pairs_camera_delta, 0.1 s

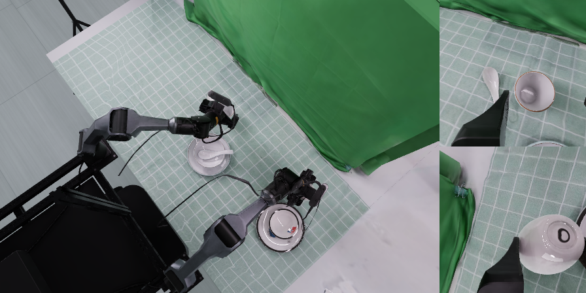R 314 164 1211, 45 27 85, -52 86 0, 69. L 16 -140 1272, 35 -34 87, 85 50 -14, 99. Camera 1318, 0 -26 -97

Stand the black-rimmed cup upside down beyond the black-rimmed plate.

R: position x=+25 y=+16 z=-9 rotation rx=-12.1 ry=+4.8 rz=-7.0 grip=-41 | L: position x=+1 y=+1 z=+22 rotation rx=-0.5 ry=-0.4 rz=-1.5 grip=-1
